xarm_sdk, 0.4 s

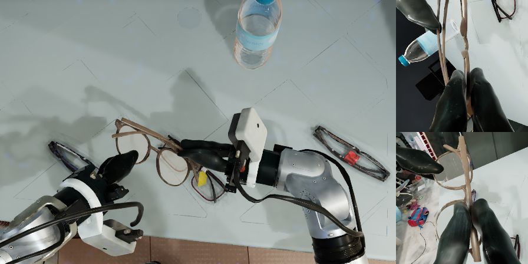R 345 46 138, 34 94 -10, 87 -35 -35, 2. L 334 126 157, 60 -58 -55, 0 68 -73, 3. Camera 158 48 847, 29 -3 -96, -9 -100 0
right.set_servo_cartesian([345.2, 45.7, 137.8, -105.1, -68.5, -5.6])
right.set_gripper_position(27)
left.set_servo_cartesian([333.6, 125.8, 156.7, -126.7, 24.0, -150.9])
left.set_gripper_position(34)

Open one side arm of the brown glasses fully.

right.set_servo_cartesian([357.8, 50.9, 179.5, -139.0, -67.1, 29.3])
right.set_gripper_position(0)
left.set_servo_cartesian([344.0, 143.1, 172.3, -137.7, 37.9, -156.3])
left.set_gripper_position(0)
